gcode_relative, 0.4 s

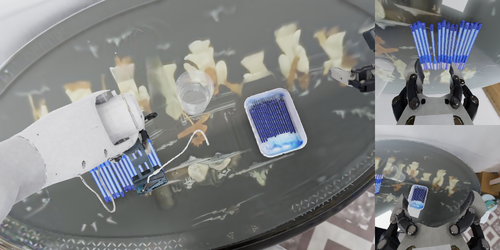R 458 -343 273, 79 22 -57, 28 -96 2, 126. L 418 141 61, -1 1 -100, -27 96 1, 64. Camera 171 56 1029, 28 -6 -96, -22 -98 0

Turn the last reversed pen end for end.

T2 G91 G1 X-4.9 Y70.3 Z84.4 A-0.3 B-0.2 C0.1 S125.7
